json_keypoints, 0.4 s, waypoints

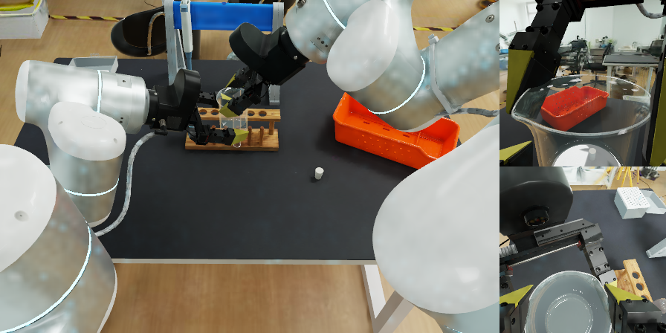R 652 41 284, 9 64 -76, 99 -14 0, 62. L 652 28 234, 24 -90 -37, -97 -26 0, 84. Camera 40 21 820, 64 -2 -77, -1 -100 2
{"right": {"points": [641.4, -35.4, 375.9, 611.7, 47.1, 284.3, 693.0, 35.5, 284.3]}, "left": {"points": [623.2, 135.9, 279.2, 602.1, 14.9, 234.5, 702.1, 41.9, 234.3]}}

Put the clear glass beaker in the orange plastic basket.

{"right": {"points": [645.7, -47.5, 375.9, 623.3, 33.9, 284.4, 689.5, 24.5, 284.2]}, "left": {"points": [617.8, 151.7, 285.6, 597.4, 30.5, 240.6, 698.2, 58.6, 240.9]}}
